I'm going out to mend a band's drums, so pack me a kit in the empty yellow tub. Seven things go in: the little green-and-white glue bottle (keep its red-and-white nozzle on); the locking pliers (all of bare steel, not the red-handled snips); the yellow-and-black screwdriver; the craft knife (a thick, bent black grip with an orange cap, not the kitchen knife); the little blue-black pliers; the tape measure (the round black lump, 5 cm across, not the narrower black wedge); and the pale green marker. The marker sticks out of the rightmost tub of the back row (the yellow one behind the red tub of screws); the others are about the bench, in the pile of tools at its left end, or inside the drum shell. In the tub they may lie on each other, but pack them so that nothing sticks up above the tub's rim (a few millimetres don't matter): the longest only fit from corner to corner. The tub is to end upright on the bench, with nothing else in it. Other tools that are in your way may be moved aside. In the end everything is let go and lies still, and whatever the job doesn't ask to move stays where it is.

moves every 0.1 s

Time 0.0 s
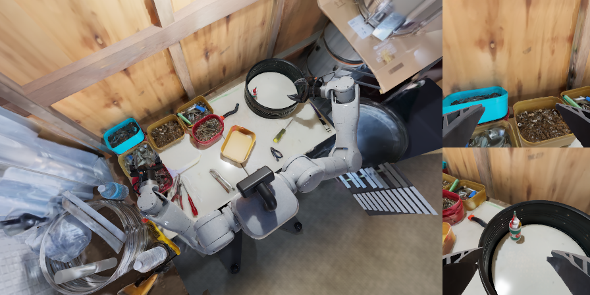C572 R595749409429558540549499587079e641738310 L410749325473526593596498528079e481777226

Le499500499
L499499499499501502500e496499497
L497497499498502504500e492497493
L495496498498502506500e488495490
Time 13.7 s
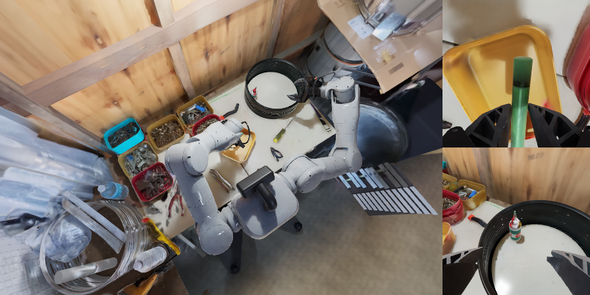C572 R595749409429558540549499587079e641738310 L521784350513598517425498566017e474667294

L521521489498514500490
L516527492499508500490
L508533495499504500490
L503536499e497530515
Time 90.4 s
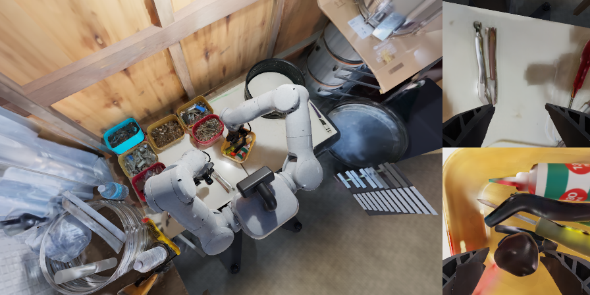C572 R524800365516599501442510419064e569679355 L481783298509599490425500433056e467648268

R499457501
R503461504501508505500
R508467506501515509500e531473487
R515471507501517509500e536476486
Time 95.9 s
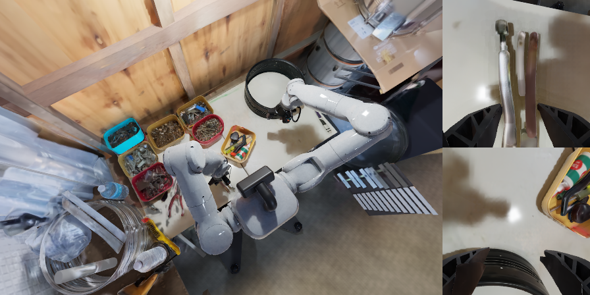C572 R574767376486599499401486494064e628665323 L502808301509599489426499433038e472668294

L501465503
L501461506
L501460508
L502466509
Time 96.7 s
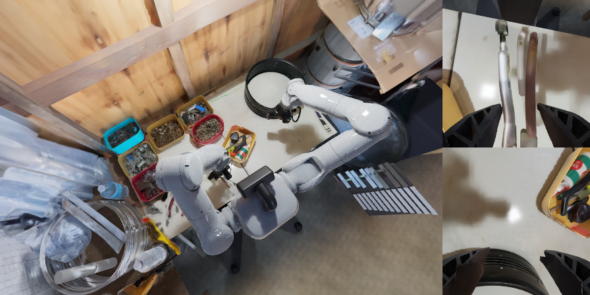C572 R574767376486599499401486494064e628665323 L502788304509599489426499433038e472654281

hold
L506499513500505500490
L512499525500510500490
L516499534501513500490
L516500534501513500490
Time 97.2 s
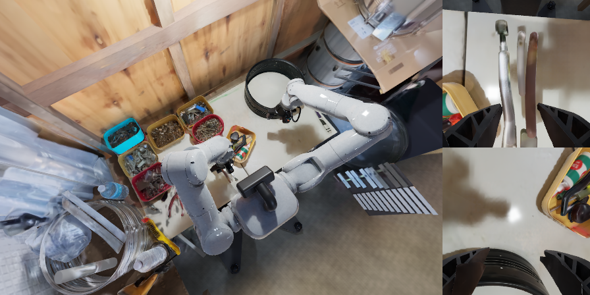C572 R574767376486599499401486494064e628665323 L507787314507599488417499444038e475657285

L515500532501512499490
L515500531500512499490
L516500533500512500490
L516500533501512500490
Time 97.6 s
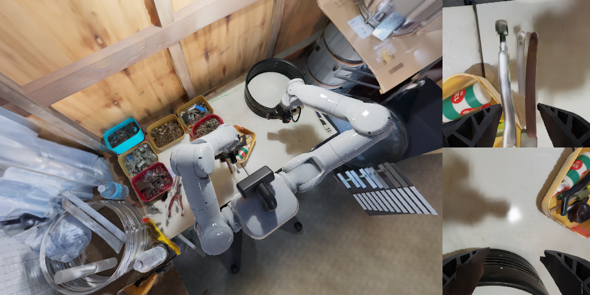C572 R574767376486599499401486494064e628665323 L513787327505599487408499460038e480662292

L516500532501512499490e501520516
L516500533501513499490e499523517
L518500531500512499490
L517499532500511499490
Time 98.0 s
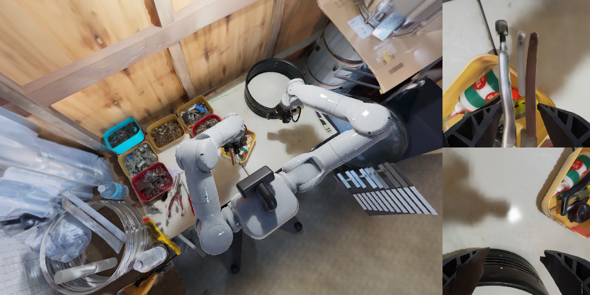C572 R574767376486599499401486494064e628665323 L519787339503599486402499478038e482671299

L516499534501512499490e504527516
L515500533501511500490e500530515
L517510526500510498490
L516519523500509498490
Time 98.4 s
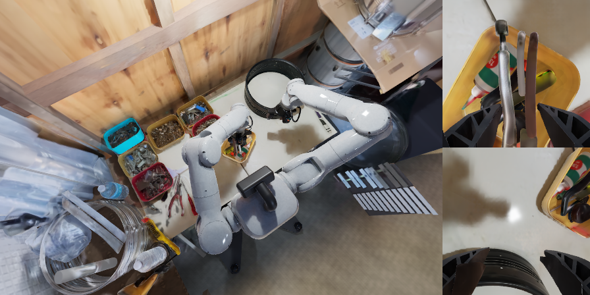C572 R574767376486599499401486494064e628665323 L524789351501599486400500494038e484682304

L509524513500504499490
L503526504e493529508
L500523500e490526505
L504520499
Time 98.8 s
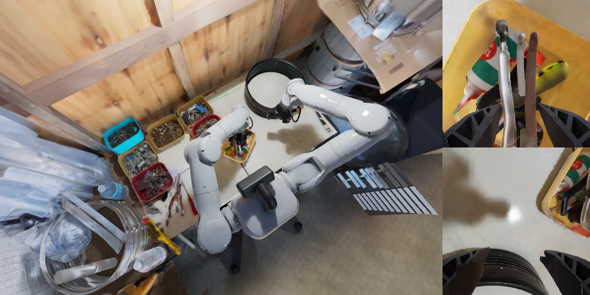C572 R574767376486599499401486494064e628665323 L525798353500599486400500497038e484692307

L503510500500500499514
L501503500500500500509
L501501500500500500506
hold
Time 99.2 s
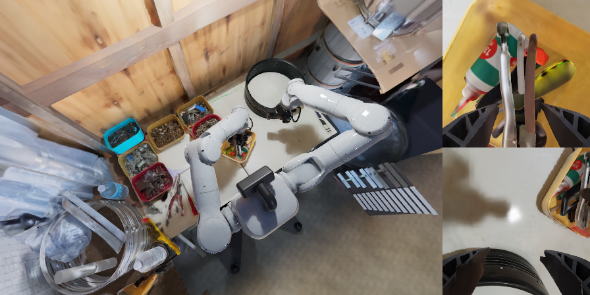C572 R574767376486599499401486494064e628665323 L525800353501599486400501496047e484693308

hold
hold
L501488501
L500475502
L497461501503498500532
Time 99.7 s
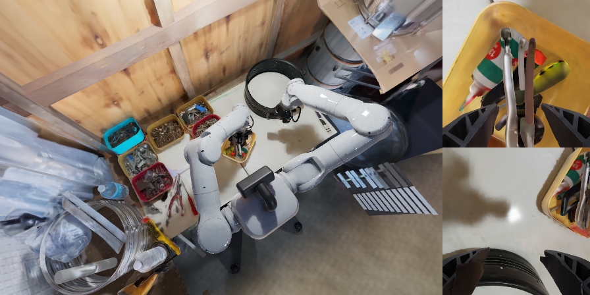C572 R574767376486599499401486494064e628665323 L525793354501599486400501495053e483689306

L493455499505496501532
L489448496507493502519e476464481
L486445494508491501500e472462476
L491453493507493499500
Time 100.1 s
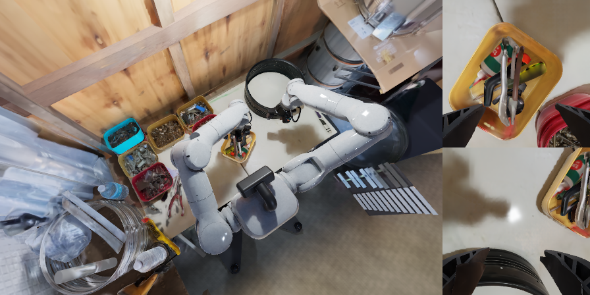C572 R574767376486599499401486494064e628665323 L521773353501600496401500484078e475675299

L491462494506494501500
L495480495503497501500
L499493498
hold
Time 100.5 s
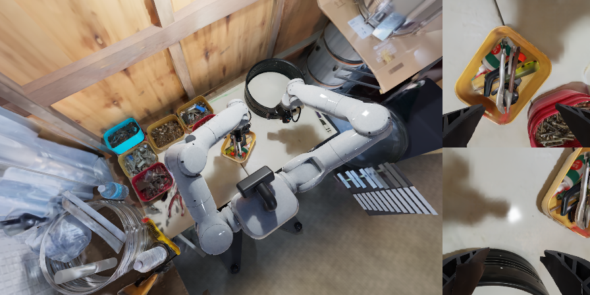C572 R574767376486599499401486494064e628665323 L519766351500600500402500480078e473669295

hold
hold
hold
hold
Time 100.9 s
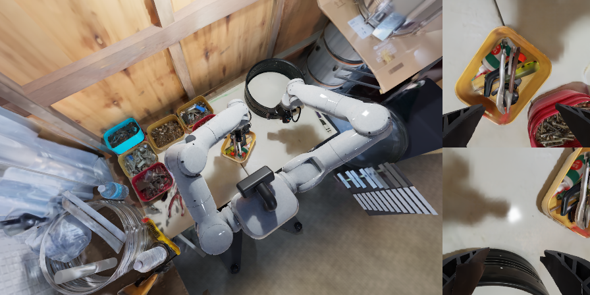C572 R574767376486599499401486494064e628665323 L519766351500600500402500480078e473668295

hold
hold
hold
hold
